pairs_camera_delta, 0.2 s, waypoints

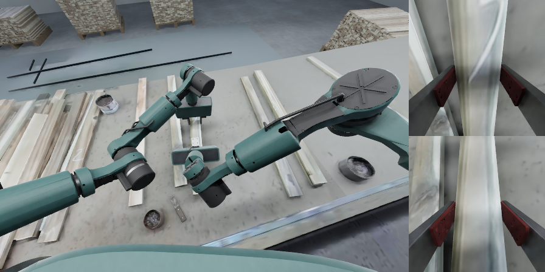R -32 58 585, -3 -5 100, 100 -9 2, 49. L -45 -70 668, 1 44 90, 100 -8 2, 49. Base. Head 3 58. Camera 570, -3 -54 -84

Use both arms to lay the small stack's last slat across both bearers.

R: position x=+9 y=-3 z=-10 rotation rx=+0.0 ry=-2.5 rz=-3.7 grip=-44 | L: position x=-2 y=-1 z=-10 rotation rx=-0.1 ry=-2.5 rz=-3.8 grip=-44 | base forward=+0 left=+0 turn_left=+0.0 | head pan=+0.0 tilt=-0.1
